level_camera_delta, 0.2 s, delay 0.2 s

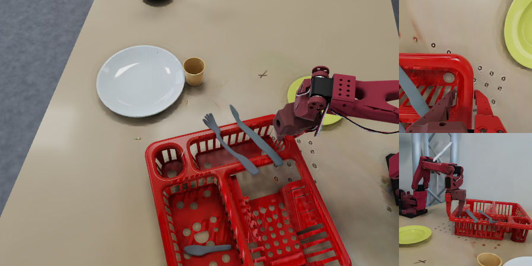R 165 507 253, -4 100 3, 96 3 27, 23. Camera 568, 0 89 45, 100 0 0

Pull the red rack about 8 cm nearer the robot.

R531501504500499500477
